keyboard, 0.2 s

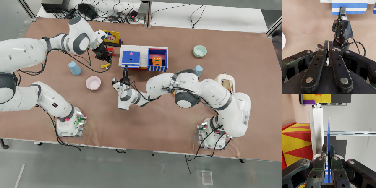R -95 1049 692, 3 0 100, 0 -100 0, 4. L -199 904 638, 34 94 -2, 94 -34 -4, 0. Camera 1190, 2 92 40, 100 -2 0

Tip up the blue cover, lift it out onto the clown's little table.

R> f7 x4 L> a1
